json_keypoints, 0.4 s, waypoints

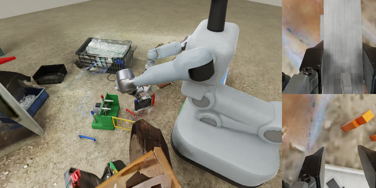R 453 -180 129, 6 43 -90, 91 34 23, 33. L 382 -21 107, -35 -44 -83, -78 63 0, 29. Camera -36 773 1090, 34 -62 -71, -88 -48 0
{"right": {"points": [445.9, -231.8, 236.8, 429.1, -189.0, 122.8, 477.8, -171.1, 134.8]}, "left": {"points": [423.9, 31.7, 206.8, 362.8, -5.3, 107.3, 400.9, -36.0, 107.3]}}

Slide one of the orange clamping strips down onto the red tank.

{"right": {"points": [476.0, -220.5, 241.8, 457.0, -191.2, 124.1, 501.7, -167.0, 134.3]}, "left": {"points": [417.8, 25.6, 206.5, 366.5, -20.8, 108.0, 381.9, -33.5, 107.9]}}
